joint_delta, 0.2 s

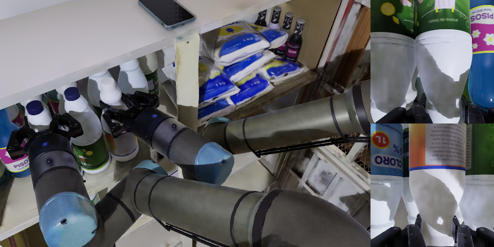R joints 130 -62 98 -212 -114 2, 572 294 189, 96 28 -7, -28 96 0, 43. L joints 109 -84 119 -205 -113 5, 583 449 210, 98 -7 -18, 7 100 0, 48. Camera 20 443 712, 57 -36 -74, -54 -84 0

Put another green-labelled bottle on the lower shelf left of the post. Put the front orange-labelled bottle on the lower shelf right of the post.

R500489493517500500461 L500489490520500500460
